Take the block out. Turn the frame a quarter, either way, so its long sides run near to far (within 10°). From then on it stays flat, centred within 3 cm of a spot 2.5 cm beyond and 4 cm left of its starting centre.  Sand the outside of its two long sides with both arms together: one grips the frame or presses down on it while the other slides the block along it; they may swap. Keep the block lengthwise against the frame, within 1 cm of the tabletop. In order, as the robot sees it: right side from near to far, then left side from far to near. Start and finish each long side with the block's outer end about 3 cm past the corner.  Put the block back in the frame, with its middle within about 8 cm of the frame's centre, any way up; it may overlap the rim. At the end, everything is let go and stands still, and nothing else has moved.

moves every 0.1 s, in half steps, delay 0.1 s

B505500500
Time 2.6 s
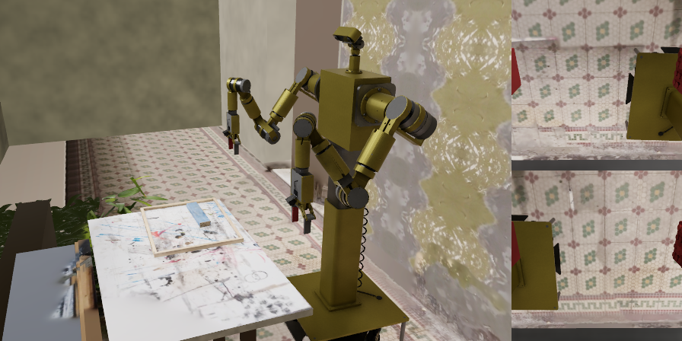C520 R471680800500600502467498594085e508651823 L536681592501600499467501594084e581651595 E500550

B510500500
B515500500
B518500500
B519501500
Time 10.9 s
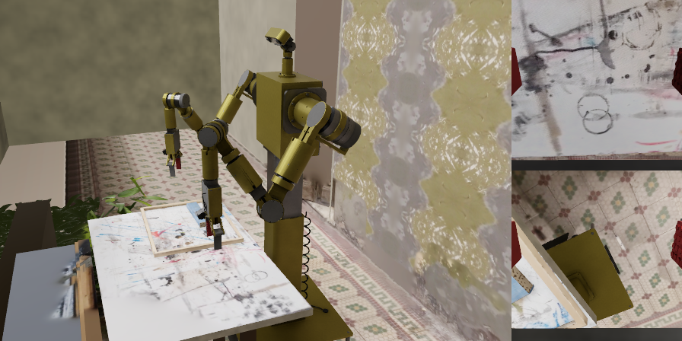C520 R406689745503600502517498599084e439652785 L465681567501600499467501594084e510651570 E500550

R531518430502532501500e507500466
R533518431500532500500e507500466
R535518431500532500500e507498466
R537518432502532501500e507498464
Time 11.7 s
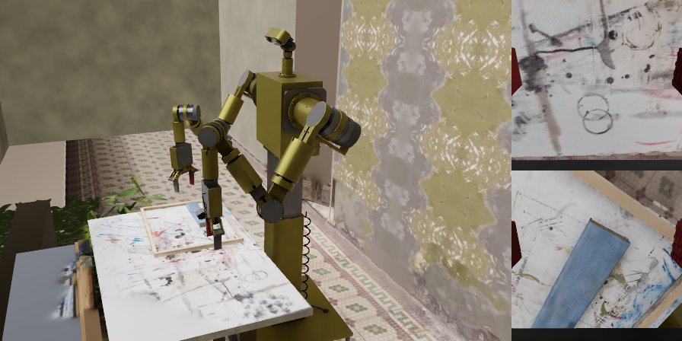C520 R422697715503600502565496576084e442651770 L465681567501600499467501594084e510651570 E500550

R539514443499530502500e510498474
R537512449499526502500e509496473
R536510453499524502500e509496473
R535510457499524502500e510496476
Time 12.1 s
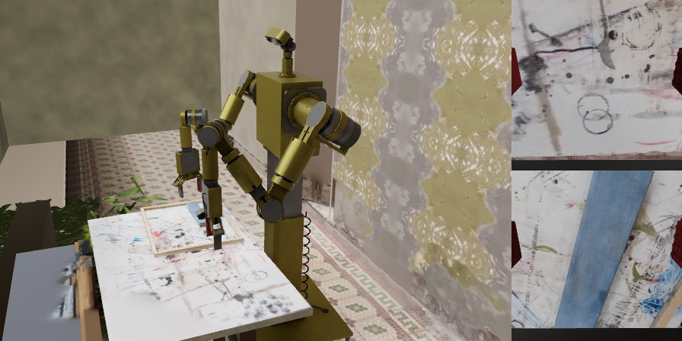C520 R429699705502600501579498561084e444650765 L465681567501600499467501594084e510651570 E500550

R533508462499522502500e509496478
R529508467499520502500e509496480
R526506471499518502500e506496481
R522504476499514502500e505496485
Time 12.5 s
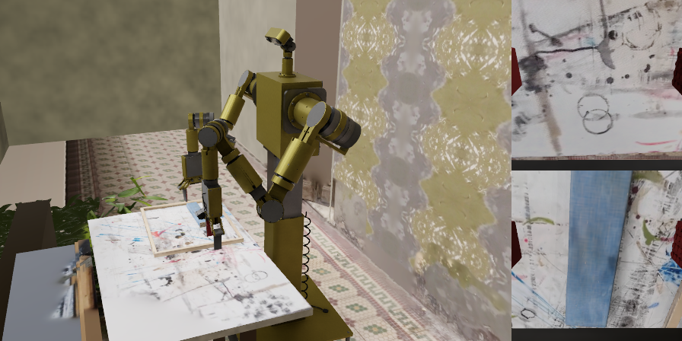C520 R436701696501600500589499545084e445649761 L465681567501600499467501594084e510651570 E500550

R517504480499510502500e504496487
R512504487500508500500e503498490
R509502492e502498494
R503500497e501500496
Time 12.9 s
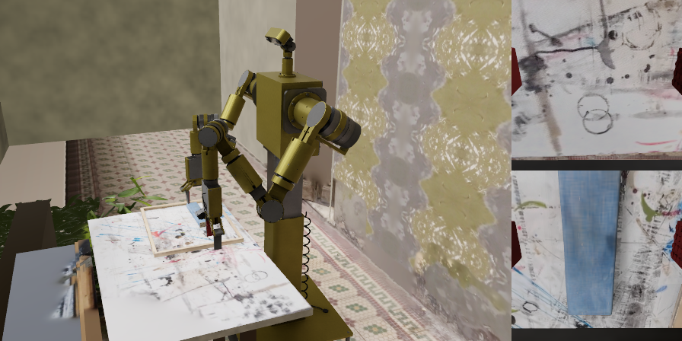C520 R438702694500600500592500540084e446649759 L465681567501600499467501594084e510651570 E500550

hold
hold
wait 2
L499506508500504500500e501504504
L499520529499518496500e500510515
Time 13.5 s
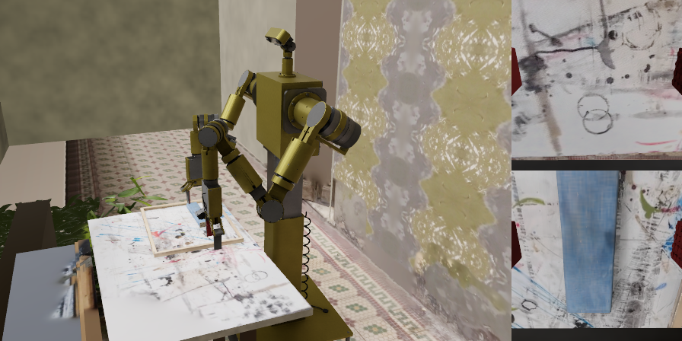C520 R438702693500600500592500540084e446649759 L465681567501600499468501595084e510652572 E500550

L498538558498534493500e498518531
L499552588497548491500e500528546
L503562614497562489500e502532559
L509566637499572489500e505534571
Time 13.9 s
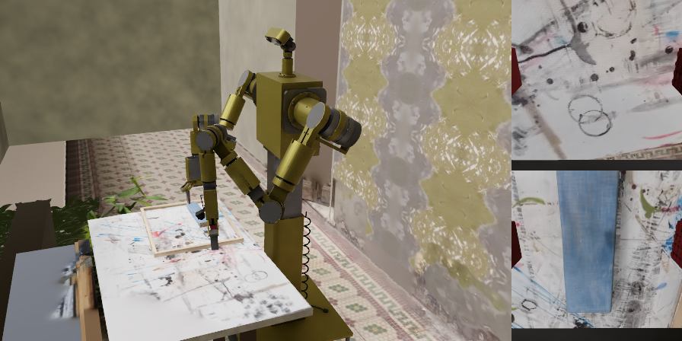C520 R438702693500600500592500540084e446649759 L465689581506600496496504600084e510656578 E500550

L515566656502578492500e508536580
L523558669504580495500e512534588
L532548676506582496500e513528590
L536536677508580501500e516524589
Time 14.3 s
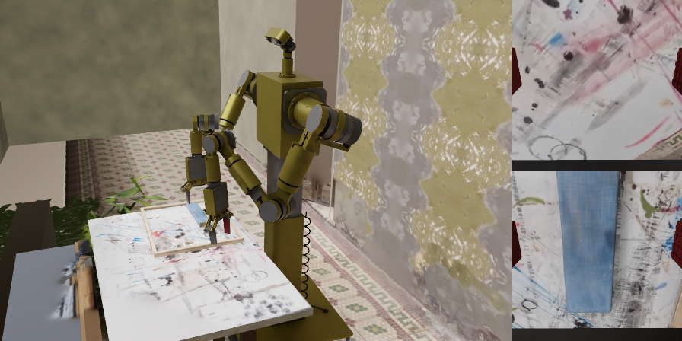C520 R438702693500600500592500540084e446649759 L469703618508599493559501581084e513663597 E500550

L541522668510574503500e519518584
L542510652509564505500e520512576
L535502627509552505500e517508564
L529498593507540504500e514504547
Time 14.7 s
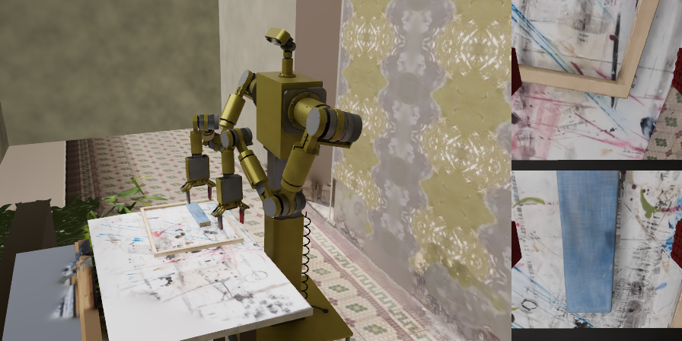C520 R438702693500600500592500540084e446649759 L477706650502600497590499543084e516666611 E500550

L518498554505524504500e510502526
L508500521501508503500e505502510
L503500505
hold
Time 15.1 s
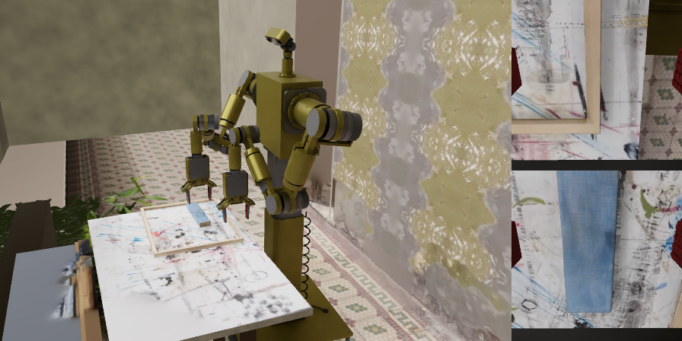C520 R438702693500600500592500540084e446649759 L479706657500600499594500534084e517666616 E500550

hold
hold
R497512501500500500485 L497506501501500498465
R493524502500502500485 L497512501501500498465
R492528504500502500487 L498514499501500498474
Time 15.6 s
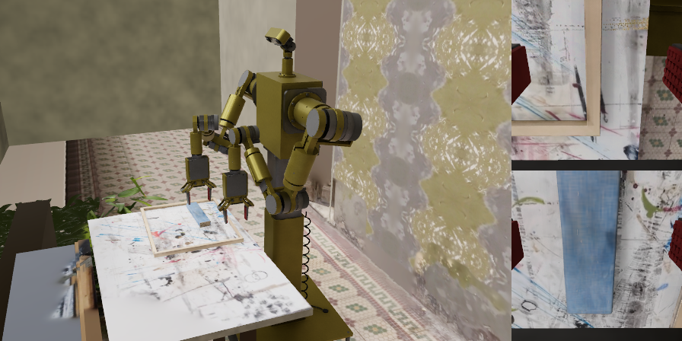C520 R438703693500600500592500540076e446649759 L479706657501600499594500534066e517666616 E500550

R494528506 L498514499501500498493
R494528506 L497514501500500500506
R494528506 L497514501
R494528504 L497514501
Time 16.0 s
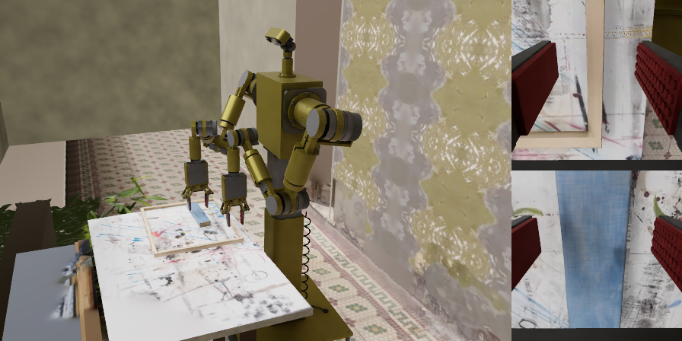C520 R437709694500600500592500539066e447651762 L478709658501600500594499534047e518667615 E500550

R495518503 L498508499
R497514501502500501496e513510498 L500506500501500498492
R500516500e518512497 L500508500501500498492
R504510499500502500460 L498510499500500500493
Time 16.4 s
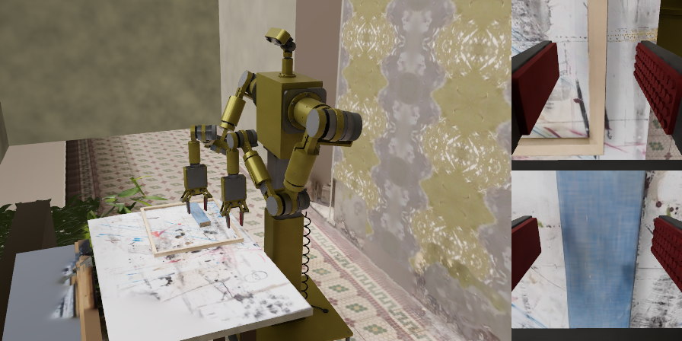C520 R436714695500600501592500539064e448653763 L477711658501600500594499534039e518667615 E500550

R502502501500500500460 L500510500
R500500500500500500460 L500508500
R500500500500500500460 L500506500
R500492500500500500460 L500506500500500500491
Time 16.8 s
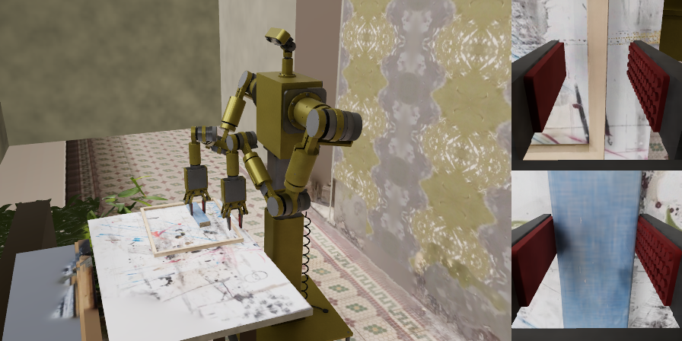C520 R436714695500600501592500539047e449654762 L478712658502600500594498534038e519668614 E500550

R500486500500500500460 L500506500500500500491e512504510
R500484500 L500506500500500500493e512506510
R500484500 L502506501
R501486498 L502504501
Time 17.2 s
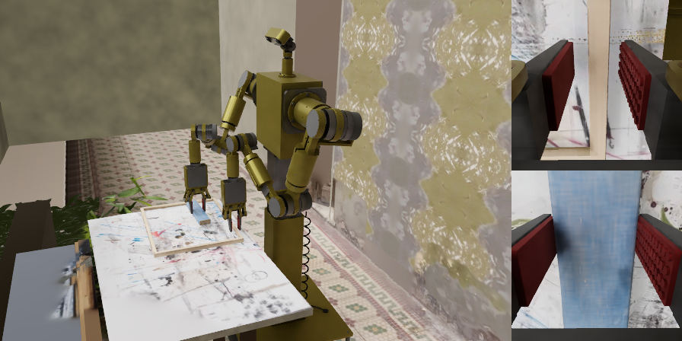C520 R436711695500600501592500539047e449653762 L478714658501600500594499534028e520668615 E500550

R501488498 L500504500
R500490500
R498490499 L501504498
R500490500
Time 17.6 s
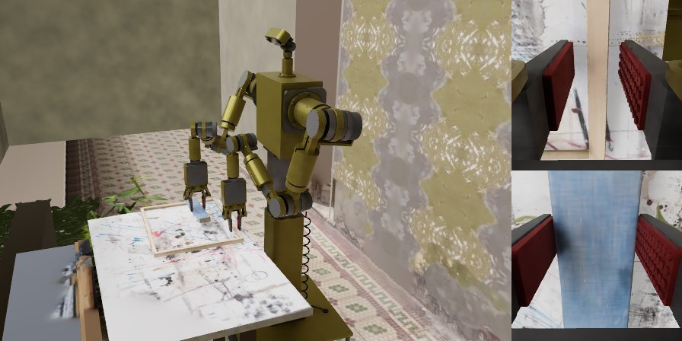C520 R436709695500600501592500539047e448652761 L478714658501600500594499534028e521668615 E500550

R500492500 L500502500
R501494498
R501496498 L500502500e507502511
R500496500 L500502500500500500472e507502511
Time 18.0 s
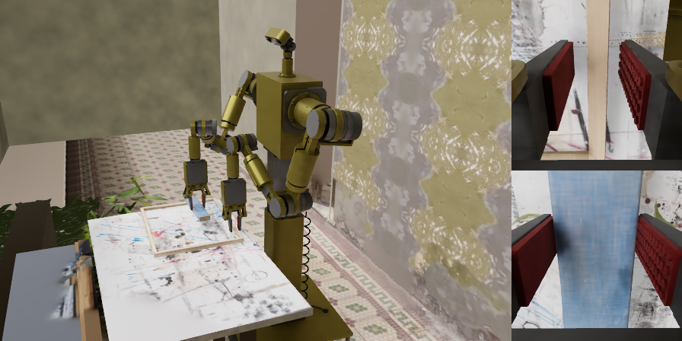C520 R436707695500600501592500539047e448652761 L478715658501600500594499534028e521668615 E500550

R500494500 L502502501501500498472
R500494500 L500500500500500500482
R500496500 L500500500500500500488
R500496500 L500502500500500500488
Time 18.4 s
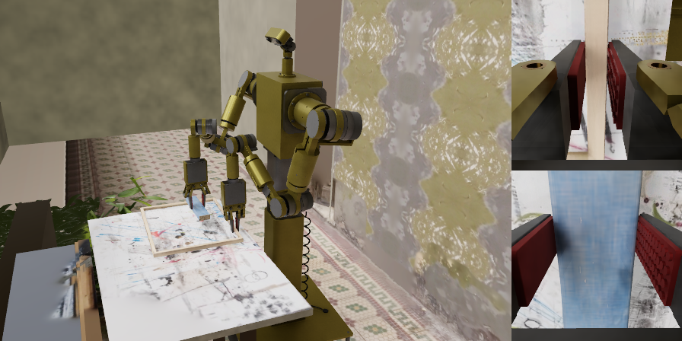C520 R436706695500600501592500539047e448651760 L478715658502600500594498534012e521669615 E500550

R500496500 L500502500500500500488
R500492500 L500494500
R500488500 L500488500
R500492500 L500492500
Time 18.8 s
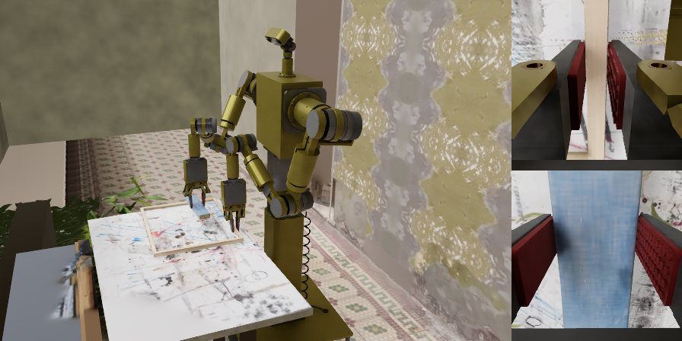C520 R436705695500600501592500539047e448651760 L478715658502600500594498534012e522669616 E500550

hold
hold
hold
R502500507500492500490 L497500489500506500490
R504498514500486500490 L495500477500510500490
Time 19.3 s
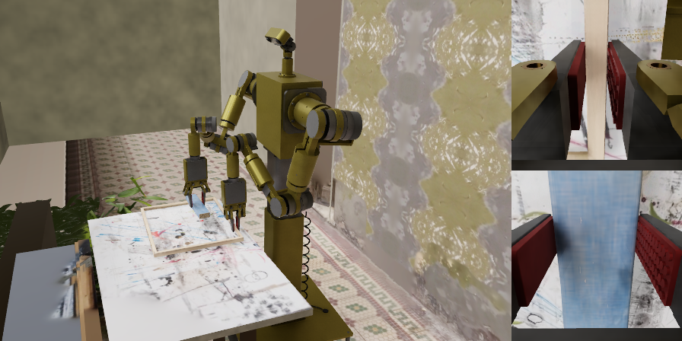C520 R436704695500600501592500540047e447651760 L478714658502600500594498533012e521669616 E500550

R503500518500484500490 L492500472500510500490
R501500515500484500490 L491500474500510500490
R501500517500484500490 L491500474500512500490
R503500518500482500490 L492500472500512500490
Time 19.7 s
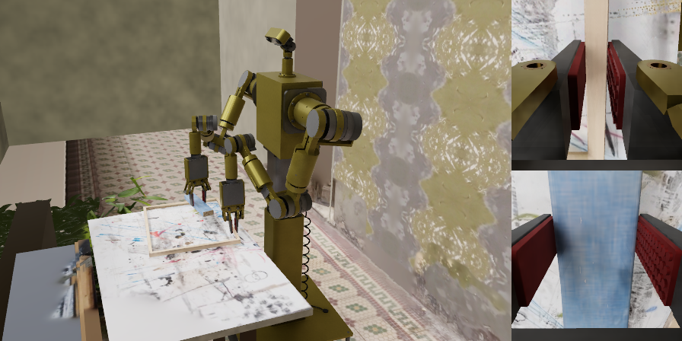C520 R437704698500600500586500552047e446651763 L476714652502600500597498525012e520668611 E500550

R503502518500482500490 L492500472500512500490
R501502515500484500490 L493500475500510500490
R501500515500484500490 L491500476500510500490
R503500516500482500490 L490500474500512500490e499500489
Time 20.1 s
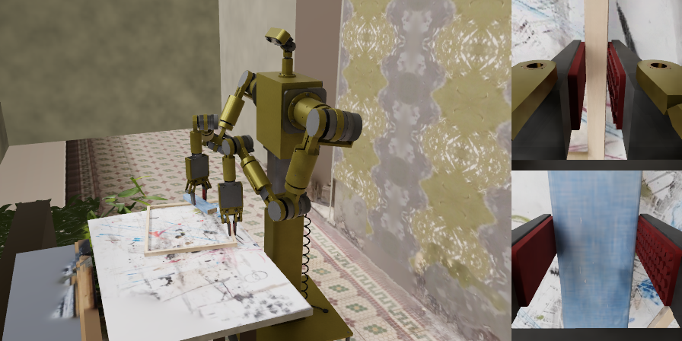C520 R437704702500600500578500563047e445652766 L475714647502600500598498517012e519668606 E500550

R503502516500482500490e508512509 L488500473499514502490e501500490
R502502513500486500490e513514504 L490500480500510500490
R505502512500486500490 L490500478500508500490
R502500513500484500490 L487500475500510500490
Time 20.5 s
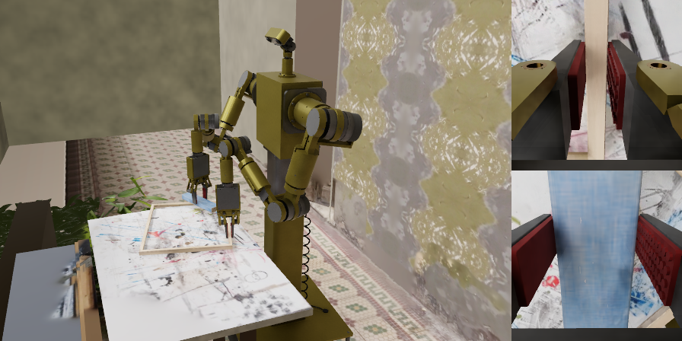C520 R438704704500600500570500572047e445653769 L472713642502600500600498509012e519668603 E500550

R501500515500482500490 L488500473500512500490
R502502513500484500490 L489500475500512500490
R502502513500486500490e511512504 L489500475498510499490
R502500513500484500490e514514502 L487500475498512499490e499498491
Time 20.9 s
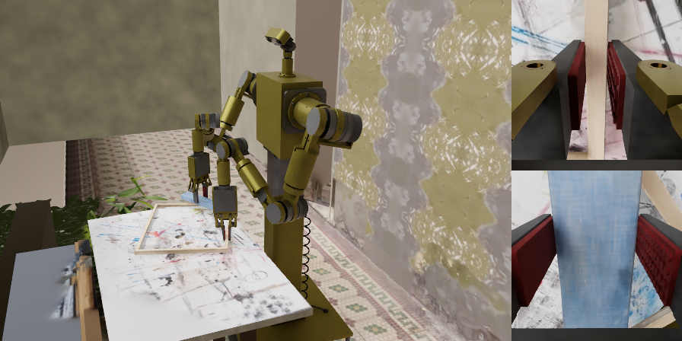C520 R438704707500600500561500579047e444654771 L470713637502600500600498501012e518667599 E500550

R505502512500482500490 L485500474499512502490e501500490
R503502511500484500490 L488502479500510500490
R500502513500484500490 L488502477500510500490
R500500513500484500490e511510504 L485500476500512500490
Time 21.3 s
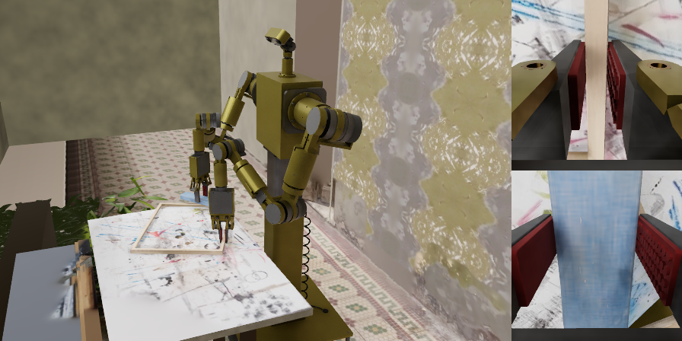C520 R439704710500600500551500586047e445655773 L468713632502600500600498493012e517666596 E500550

R502500513500484500490e515514500 L483500476500514500490
R506502508500484500490 L484500478500512500490
R503502509500484500490 L484500478500510500490e496496492
R503502511500484500490 L482500477500512500490e496496494
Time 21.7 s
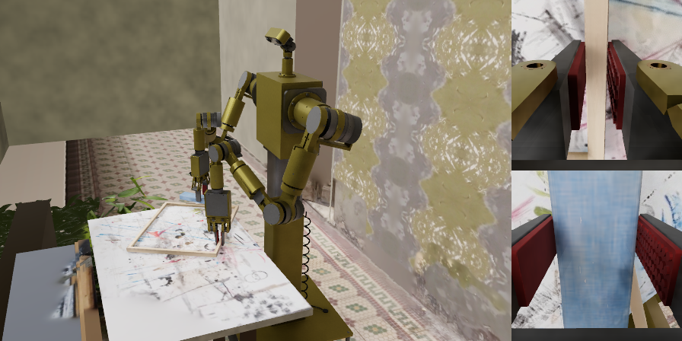C520 R439704712500600500540500592047e447657774 L465714628502600500599498483012e515664592 E500550

R501502511500482500490e511510504 L481500479500512500490
R501500511500484500490e515512499 L483500480500512500490
R504500508500486500490 L483500480500512500490
R501502509500484500490 L481500479500512500490
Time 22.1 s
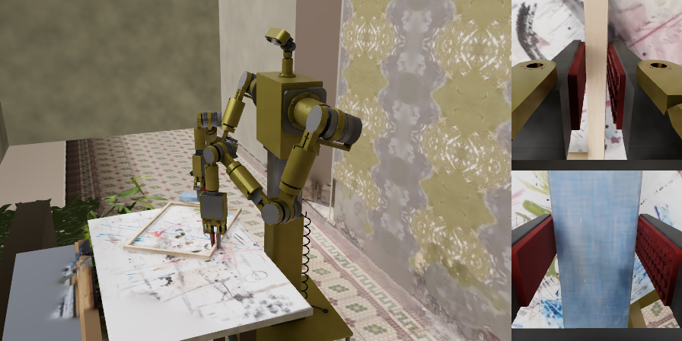C520 R439704714500600500527500596047e448658776 L460713623502600500596498473012e513662589 E500550

R501502511500482500490 L479500481500514500490
R501502511500484500490e513510500 L481500481500512500490
R501502511500484500490e518512497 L480498483499512502490
R506502506501484498490 L478500483499512502490
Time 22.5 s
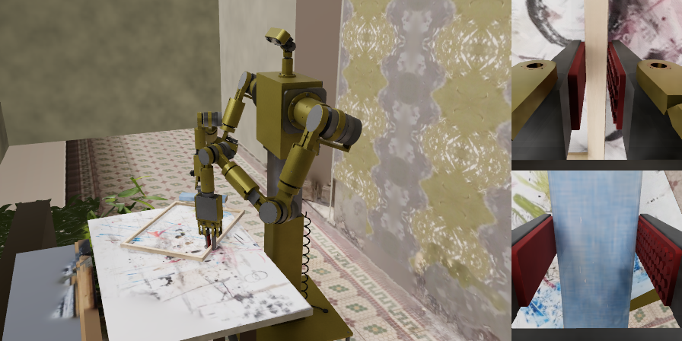C520 R440704716500600500515500599047e448659777 L457713620502600500594498465012e511660586 E500550

R503500509500484500490 L476500482498512499490
R501500509500484500490 L480500483498512499490e489490496
R499502508500484500490e511508499 L480498485500514500490
R500502506500484500490e516512497 L477500486500514500490
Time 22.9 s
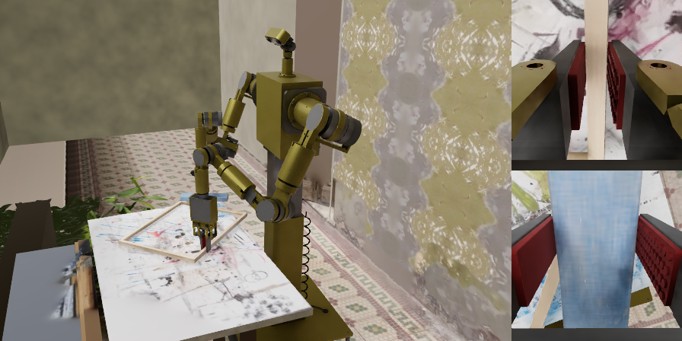C520 R440704719500600500501500600047e448660779 L452714616502600499589498455012e509657583 E500550

R504502506500484500490 L474500483500514500490
R502500507500484500490 L479500487500512500490
R501502509500484500490 L476498488500512500490
R499502508500484500490e513508500 L475500488500514500490
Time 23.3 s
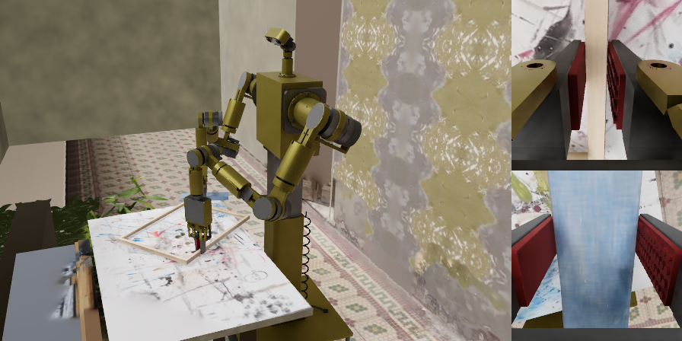C520 R440705720500600500489500599047e450661779 L447713614502600499584498447012e506654581 E500550

R499502508500482500490e516512495 L473500487500514500490
R505502504500484500490 L476500488500512500490
R503502505500486500490 L477498493500512500490
R500502506500484500490 L474498496500514500490
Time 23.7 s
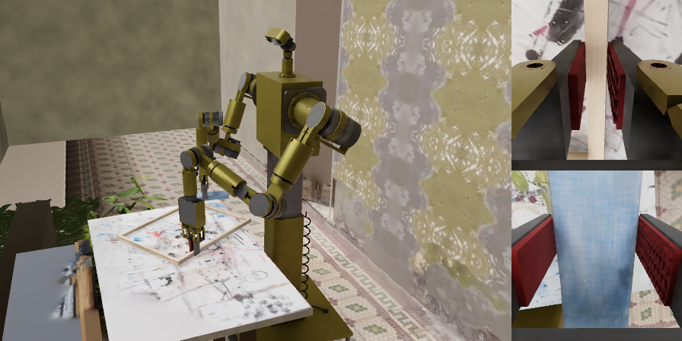C520 R441705721500600500477500597047e451662780 L442714611502600499579498439012e503651580 E500550

R500502506500482500490e509506499 L472498495500514500490
R500502506500484500490e516510495 L475500494500512500490
R503502503500494500490 L474500496500512500490
R503500503 L474498496500514500490
